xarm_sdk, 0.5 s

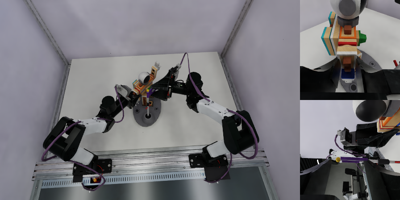R 285 -32 276, 27 96 1, 6 -1 -100, 76. L 342 58 158, 71 -70 -2, -70 -71 0, 31. Camera -179 4 974, 50 -2 -86, -6 -100 -1
right.set_servo_cartesian([285.5, -32.0, 275.7, -89.6, -3.2, -16.0])
right.set_gripper_position(683)
left.set_servo_cartesian([341.7, 58.4, 158.3, -174.6, -88.6, -50.0])
left.set_gripper_position(281)

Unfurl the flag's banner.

right.set_servo_cartesian([273.3, -58.3, 273.0, -89.7, -3.8, -15.5])
left.set_servo_cartesian([341.7, 58.3, 158.4, -175.9, -88.5, -48.8])
left.set_gripper_position(245)
